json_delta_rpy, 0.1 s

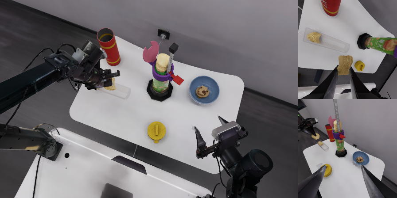R 257 -211 242, 69 64 -34, 68 -73 0, 87. L 295 176 184, 23 -26 -94, 38 -87 33, 26. Camera 75 -68 912, 28 10 -95, 34 -94 0

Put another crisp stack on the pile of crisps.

{"right": {"grip": 1.00}, "left": {"position": {"x": 3.0, "y": -15.0, "z": 14.9}, "rotation": {"roll": -2.3, "pitch": -1.4, "yaw": 3.1}, "grip": 0.27}}
